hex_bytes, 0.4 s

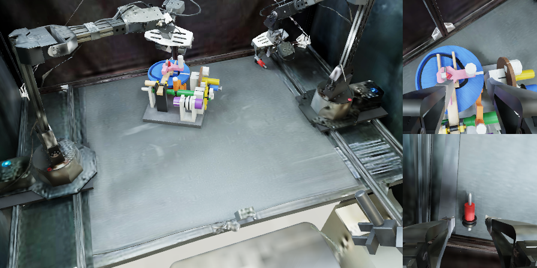R 254 810 1163, -9 98 16, -87 0 -50, 44. L -88 649 966, 18 82 54, 95 0 -32, 40. Camera 864, 0 74 67, 100 0 0

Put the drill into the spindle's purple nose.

8137F38A6800800800422800800800800800800556
